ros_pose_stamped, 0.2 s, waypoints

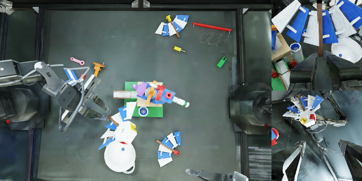R -167 -105 329, 38 89 -26, -77 46 44, 56. L -28 90 190, -54 -76 -38, -83 56 5, 8. Camera 2 -4 694, 9 2 -100, 1 -100 -2
right_pose: {position: {x: -0.1667, y: -0.1046, z: 0.3289}, orientation: {x: -0.269, y: 0.747, z: 0.444, w: 0.416}}
right_gripper: {position: 0.0562}
left_pose: {position: {x: -0.0278, y: 0.0902, z: 0.1895}, orientation: {x: 0.402, y: -0.725, z: 0.243, w: 0.503}}
left_gripper: {position: 0.0078}

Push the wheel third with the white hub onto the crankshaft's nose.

right_pose: {position: {x: -0.1686, y: -0.1033, z: 0.3263}, orientation: {x: -0.287, y: 0.738, z: 0.427, w: 0.437}}
right_gripper: {position: 0.0566}
left_pose: {position: {x: -0.0342, y: 0.0697, z: 0.1932}, orientation: {x: 0.410, y: -0.708, z: 0.249, w: 0.519}}
left_gripper: {position: 0.0000}
